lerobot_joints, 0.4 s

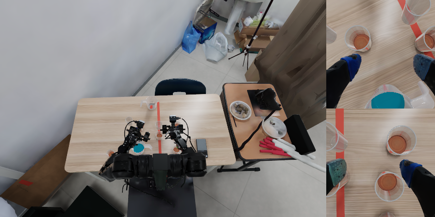R joints 13 12 -30 86 16 -28 -55, 345 -92 109, 57 0 -82, 1 -100 1, 70. L joints -4 -35 29 101 -30 6 46, 310 113 129, 59 -26 -76, -42 -91 -1, 69. Camera -171 5 1276, 50 -3 -87, -3 -100 2
{"right_j1.pos": 13.0, "right_j2.pos": 11.8, "right_j3.pos": -30.2, "right_j4.pos": 85.9, "right_j5.pos": 15.7, "right_j6.pos": -28.1, "right_j7.pos": -54.8, "right_grip.pos": 75, "left_j1.pos": -4.0, "left_j2.pos": -34.6, "left_j3.pos": 28.9, "left_j4.pos": 100.9, "left_j5.pos": -30.0, "left_j6.pos": 5.6, "left_j7.pos": 45.8, "left_grip.pos": 75}

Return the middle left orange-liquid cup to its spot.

{"right_j1.pos": 17.7, "right_j2.pos": 9.7, "right_j3.pos": -22.2, "right_j4.pos": 76.3, "right_j5.pos": 15.7, "right_j6.pos": -29.5, "right_j7.pos": -52.3, "right_grip.pos": 75, "left_j1.pos": -7.1, "left_j2.pos": -23.8, "left_j3.pos": 36.8, "left_j4.pos": 95.3, "left_j5.pos": -21.9, "left_j6.pos": 11.3, "left_j7.pos": 46.0, "left_grip.pos": 75}
